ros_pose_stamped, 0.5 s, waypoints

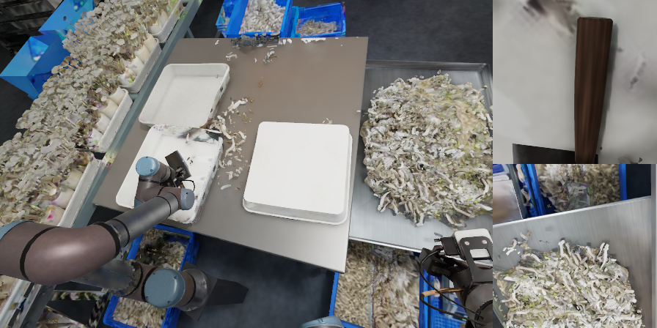R 378 -357 441, 51 -1 -86, -2 100 -2, 88. L 369 611 54, 17 26 -95, -85 53 0, 55. Camera 196 -136 1058, 31 40 -86, 44 -86 -24
right_pose: {position: {x: 0.3782, y: -0.3571, z: 0.4413}, orientation: {x: -0.011, y: 0.964, z: -0.008, w: 0.267}}
right_gripper: {position: 0.0876}
left_pose: {position: {x: 0.3686, y: 0.6115, z: 0.0541}, orientation: {x: -0.478, y: 0.864, z: 0.073, w: 0.138}}
left_gripper: {position: 0.0549}

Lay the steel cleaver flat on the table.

left_pose: {position: {x: 0.3713, y: 0.6151, z: 0.0241}, orientation: {x: -0.468, y: 0.870, z: 0.072, w: 0.138}}
left_gripper: {position: 0.0546}
